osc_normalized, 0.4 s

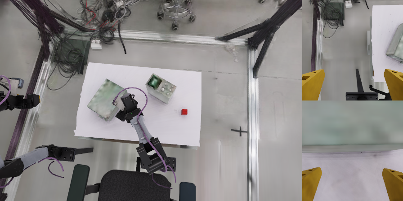R 311 -67 55, 27 48 -83, 89 -46 2, 93. L 275 358 299, 47 1 -88, 0 -100 -1, 93. Camera 118 -255 1075, 24 2 -97, 9 -100 0

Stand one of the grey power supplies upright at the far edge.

[0.069, 0.137, -0.030, 0.019, -0.011, 0.013, -1.00, 0.000, 0.000, 0.000, 0.000, 0.000, 0.000, -1.00]
